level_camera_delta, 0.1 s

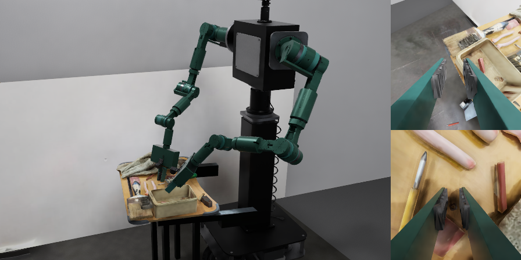R -178 951 1867, -18 96 -20, -77 -1 63, 17. L -107 806 1498, -62 77 14, 23 0 97, 25. Camera 966, 0 34 94, 100 0 0

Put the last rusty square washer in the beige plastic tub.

R500500500500500500499 L500500497500500500499
